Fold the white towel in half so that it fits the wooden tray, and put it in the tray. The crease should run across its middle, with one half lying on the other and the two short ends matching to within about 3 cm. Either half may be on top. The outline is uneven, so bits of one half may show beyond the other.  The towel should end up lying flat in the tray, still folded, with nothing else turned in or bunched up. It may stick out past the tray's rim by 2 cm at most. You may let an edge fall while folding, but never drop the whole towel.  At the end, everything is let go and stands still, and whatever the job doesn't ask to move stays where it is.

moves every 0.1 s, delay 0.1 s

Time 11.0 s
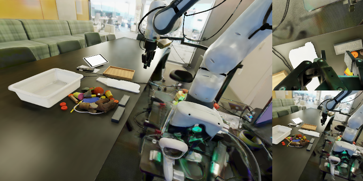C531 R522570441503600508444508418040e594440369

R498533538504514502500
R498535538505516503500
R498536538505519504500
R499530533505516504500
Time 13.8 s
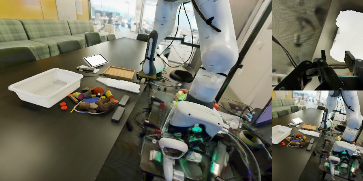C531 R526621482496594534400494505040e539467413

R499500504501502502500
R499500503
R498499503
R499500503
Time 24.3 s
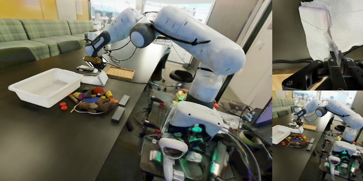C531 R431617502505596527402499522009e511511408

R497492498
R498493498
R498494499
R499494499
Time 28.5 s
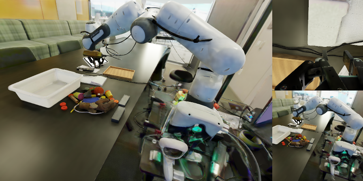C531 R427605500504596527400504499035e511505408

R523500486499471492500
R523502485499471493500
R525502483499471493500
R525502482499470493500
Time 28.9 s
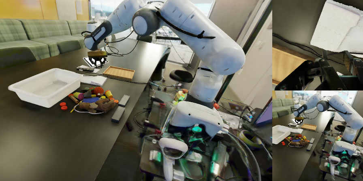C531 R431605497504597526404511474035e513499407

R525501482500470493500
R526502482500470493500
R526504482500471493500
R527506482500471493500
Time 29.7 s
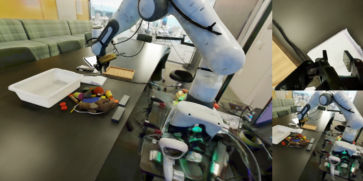C531 R442610486504597525433521429035e516486404

R527513488500471495500
R526513489500472495500
R523512490500475496500
R520509493500479497500
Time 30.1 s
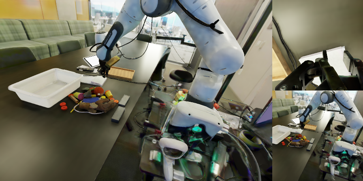C531 R448616480504597524455524414035e518483404

R514504497500485498500
R512502500500487499500
R511501502500488499500
R511501502501488499500
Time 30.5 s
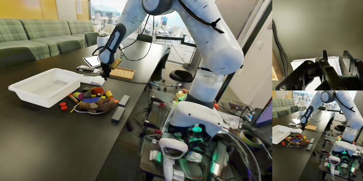C531 R452619477504597524469524408035e519482404

R511502503501489499500
R510503502501489500500
R510503502500490500500
R509501504501491500500
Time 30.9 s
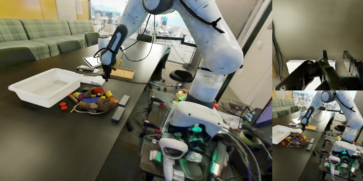C531 R454621475504597524477524406035e520481405

R507499506501493500500
R505497507501495501500
R504497508501496501500
R504496508501497501500
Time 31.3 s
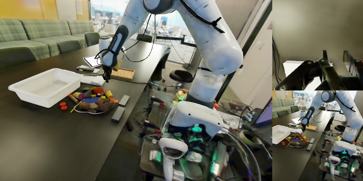C531 R455621474503597523481524405035e520481405

R504497508501497501500
R504497508501497501500
R504497508501497501500
R504497509501497501500
R504497509501497501500
R504497508
R503498506
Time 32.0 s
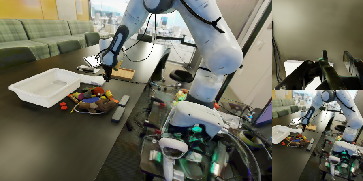C531 R455621475503597524482524405035e520480405

R502498505
R502499504
R502499502
hold
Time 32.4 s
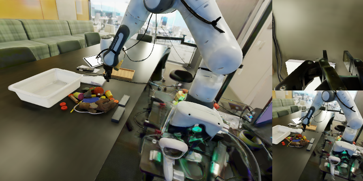C531 R456621476502597524484524404035e521480406

hold
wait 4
R486505503
R472510506500498501500
R469511507
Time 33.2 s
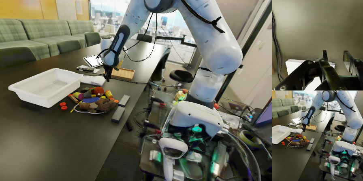C531 R456621476502597524484524404035e521480406

R461518511
R457524513500498499500
R463524513
R461529513
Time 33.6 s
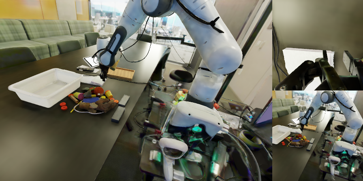C531 R447621477499597525486524404035e519484407

R463532512500499499500
R469529511
R475532508
R482533506
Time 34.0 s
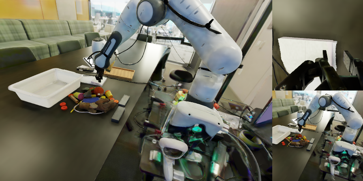C531 R437626479497597526488525404035e515494409

R485532505
R487530504
R489527503
R491524501
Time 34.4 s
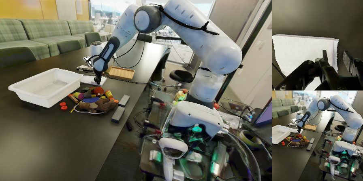C531 R435633481497596526489526404035e514500410

R493522500
R494520500498501498500
R495520499498502498500
R495519499498502498500
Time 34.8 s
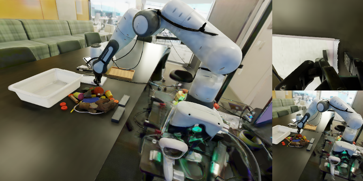C531 R434636481497596526489526404035e513504410

R496517499498502498465
R496515499498501498465
R497514498498501499468
R498515496498501498478
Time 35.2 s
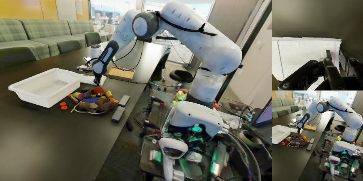C531 R433637482497596526489526404018e513506411

R499516496498501498487
R499515497498501498491
R499515497498501498491
R499515497498501498491
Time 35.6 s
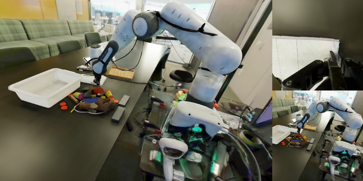C531 R433637482497596526489526404009e513506411

R499515497498501498491
R499515497498501498491
R499513497
R499511498
R499510498
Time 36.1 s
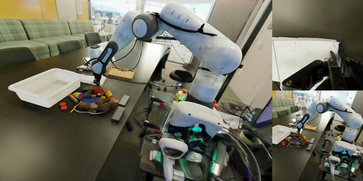C531 R433638481498597525489525404009e513507411

R499510498
R499510498
R499510498
R499510498
R499510497
R499510497
R499510498
R510507496
R522504495
R536503493
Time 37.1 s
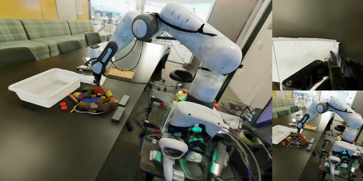C531 R433638481498597525489525404009e513507411

R551502491
R547502491
R554502488
R557503486
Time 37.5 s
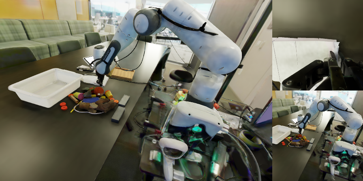C531 R440638481497597525488524404009e514502411

R552503486
R557502485
R560502484
R555502485
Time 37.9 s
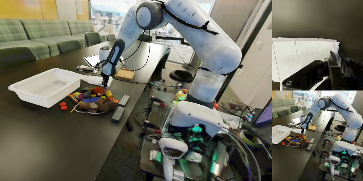C531 R450638479497597525488524404009e516496411

R558502484
R560502483500501498491
R553502484
R556502483499502499491
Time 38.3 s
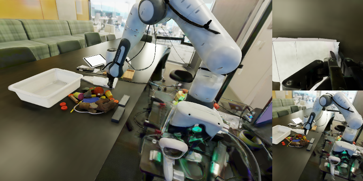C531 R461638478498597525488525404009e518490411

R558502482
R552502483
R554502483500502498491
R553502483
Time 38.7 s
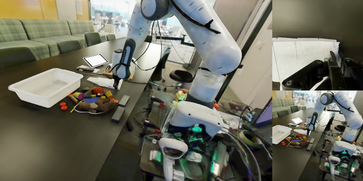C531 R474638475498597525488524404009e520486410

R551502484500503498491
R540502485
R536502486
R532502487
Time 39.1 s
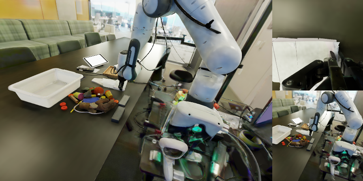C531 R483638472498597525486524404009e522483410

R531502488
R529502488
R527502489
R525502490
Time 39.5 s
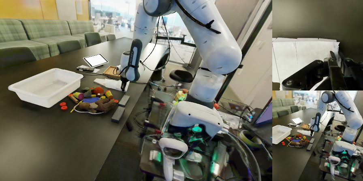C531 R488638471498597525486524404009e522482409

R524502490
R524502490
R523501491
R520501492
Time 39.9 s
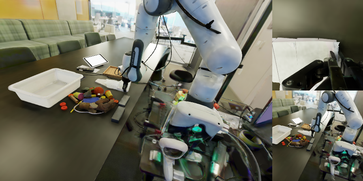C531 R491638470498597525486524404009e523481409

R518501492
R515501493
R514501493
R513501494
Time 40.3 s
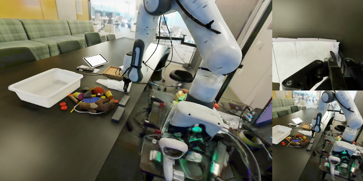C531 R493638469499597525486524404009e523481409

R512501494
R512501494
R512501494
R512501494500501499521
R512501494500501499521
R512501494500501499520
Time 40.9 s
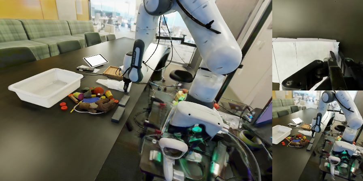C531 R493638469499597525486524404014e523481409

R511500496500502499511
R509499498
R508499498
R508499498
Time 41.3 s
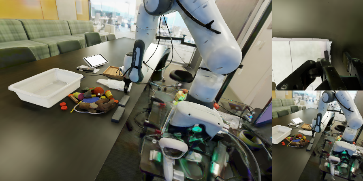C531 R494639468499597524486524404030e523480409

R508499498
R508499498
R508499498
R508499498
R508499498
R505486498501503500500
R501472497501504500500
R498462498501507501510
R495454499501509501510
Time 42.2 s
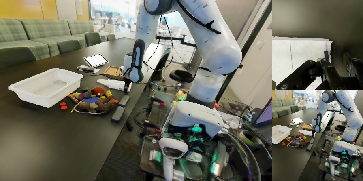C531 R494637468499597524486524404031e523479409

R494455501502515502507
R495460502503521504500
R496469503503526505500
R497477504503528505500
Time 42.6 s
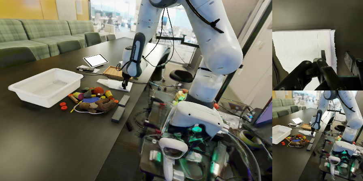C531 R491628470500597526474525407040e525474405

R497483506503529505500
R496486508504529505500
R493487511504529505500
R491488513505528505500
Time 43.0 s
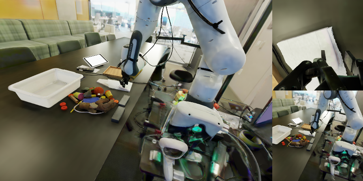C531 R490626471502596527450525417040e524472401

R490489515505528506500
R490490516505529506500
R490491517505529505500
R489491517505529505500
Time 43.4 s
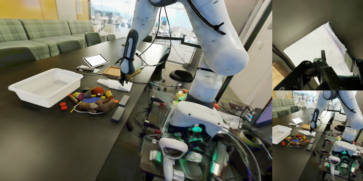C531 R489624473504596529429523434040e522473397

R488491517505528505500
R487491517506528505500
R488491517506528505500
R488491517506529505500
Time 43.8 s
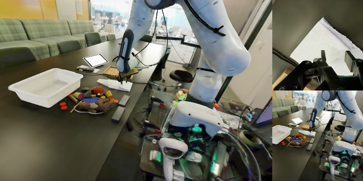C531 R487623476508595530413521455040e519475394

R487491517506529506500
R487490517506528506500
R487490517506528506500
R487489517506528505500
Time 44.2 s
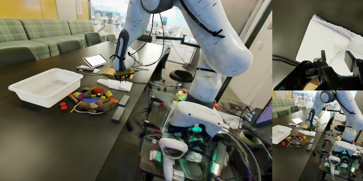C531 R485622479511595531404518480040e516478391

R487489517505527505500
R487489516505525505500
R488490514505521504500
R489490514505521504500
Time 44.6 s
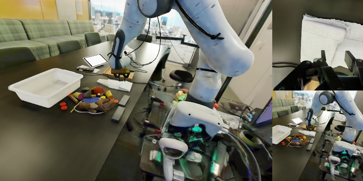C531 R483621482514594530401513504040e514480389

R489490513505521504500
R489490512505519504500
R490491510504514502500
R491491508504509501500
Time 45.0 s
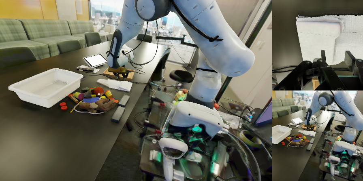C531 R482620484516594529403510521040e512482388

R492491507503506501500
R493491506503504501500
R494491506503504501500
R494491505503504501500
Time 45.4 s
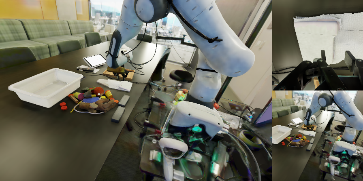C531 R482620485517594529403510524040e512483388

R494491505503504501500
R494491505503503501500
R494491505503503501500
R494491505503503501500
R494491505503503501500
R494491505503503501500
R494491505503503501500
R494492504502502500500
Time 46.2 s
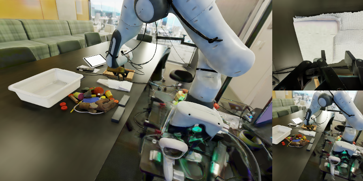C531 R481620485517594530404509526040e511483388

R496494502
R498497501
hold
hold
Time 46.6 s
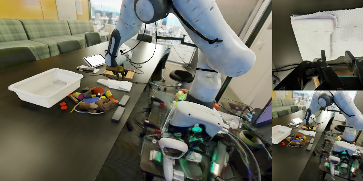C531 R480618486517594531404508527040e511483386

hold
hold
hold
hold
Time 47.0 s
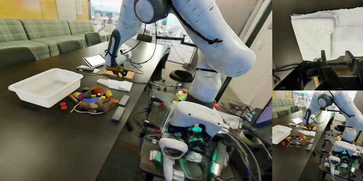C531 R480618486517593531404509527040e511484386

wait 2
R503514507
R505524512500499500500
R505526513
R503530514
R500529514500497502500
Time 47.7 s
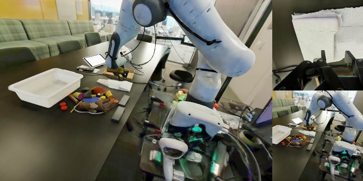C531 R483622488520593531405511528040e510487388

R498527514500496503500
R497523512500496504500
R496516510500496504500
R495513507500496503500
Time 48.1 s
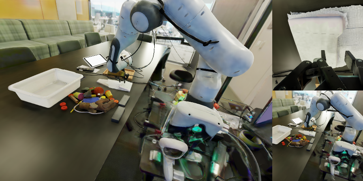C531 R484629490520593531405511528040e509492391

R494512505500496503500
R493512503500496503500
R494513503500497503500
R495514504500497503500
